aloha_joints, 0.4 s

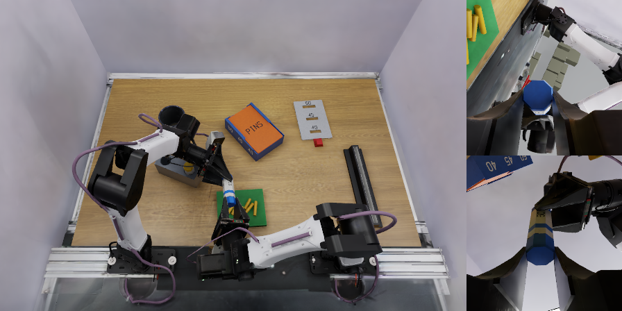R joints 97 104 62 -35 69 -80, 132 36 155, 91 19 -36, -4 93 37, 30. L joints -21 104 62 -38 72 -26, 213 45 142, -30 -90 -31, 18 -37 91, 30. Camera -172 17 979, 49 1 -87, 0 -100 -1
[-0.364, 1.817, 1.080, -0.670, 1.261, -0.460, 0.35, 1.685, 1.816, 1.076, -0.610, 1.209, -1.403, 0.35]

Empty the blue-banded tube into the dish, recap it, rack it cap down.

[-0.361, 1.805, 1.057, -0.610, 1.256, -0.499, 0.00, 1.687, 1.830, 1.077, -0.618, 1.214, -1.402, 0.00]
